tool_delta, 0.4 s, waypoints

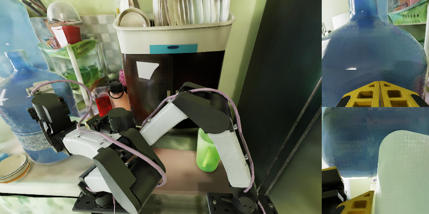R -292 344 451, -90 2 44, 2 100 0, 9. L -428 235 471, -64 -18 75, 76 2 65, 0. Camera 559, -2 52 86, 100 3 0

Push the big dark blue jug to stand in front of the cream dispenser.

R499500500500501500491 L496496496502499500500
